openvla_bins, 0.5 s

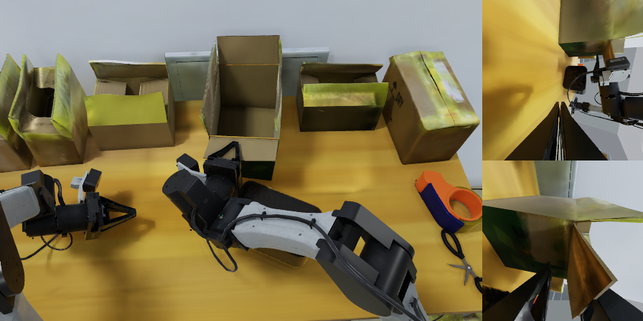R -15 -15 857, 28 -70 65, -6 -69 -72, 36. L -239 112 868, 89 -4 45, 37 -53 -77, 5. Camera 880, 0 -52 -85

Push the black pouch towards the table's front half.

126 148 110 127 121 120 95 128 128 128 128 128 128 12
